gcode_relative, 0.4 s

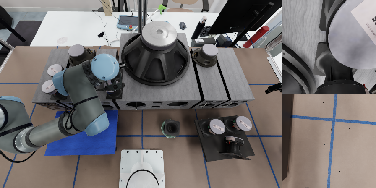R 443 -808 186, 0 -3 -100, 7 -100 3, 87. L 545 162 293, 57 17 -80, -26 97 2, 81. Camera 165 11 811, 39 -1 -92, -1 -100 1

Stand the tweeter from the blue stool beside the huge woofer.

T1 G91 G1 X0.0 Y0.0 Z0.0 A0.0 B0.0 C0.0 S87.6
T2 G91 G1 X-0.1 Y-0.1 Z0.9 A0.0 B0.0 C-0.2 S41.3
